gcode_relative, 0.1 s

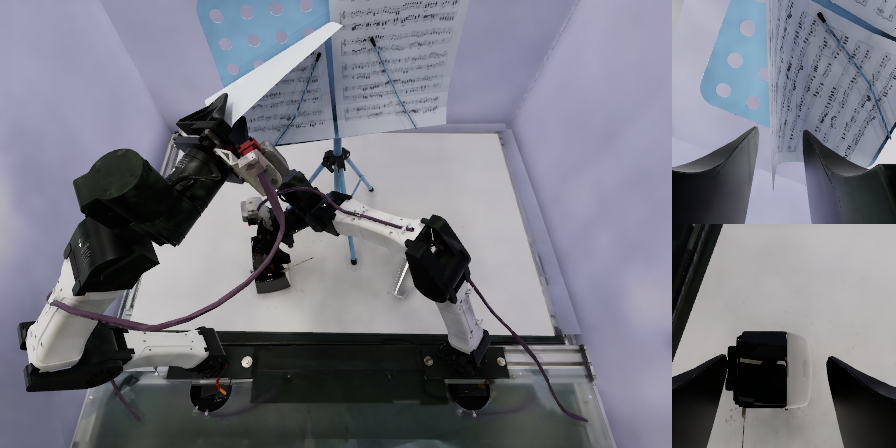R 245 185 151, -21 85 -49, 97 23 -2, 82. L 228 145 597, 87 -47 14, -11 -47 -87, 36. Camera -165 2 957, 51 0 -86, 0 -100 0

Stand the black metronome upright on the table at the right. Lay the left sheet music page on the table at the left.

T1 G91 G1 X0.7 Y0.8 Z0.7 A0.0 B-0.2 C-0.1 S80.8
T2 G91 G1 X0.0 Y0.0 Z0.0 A0.0 B0.0 C0.0 S36.1
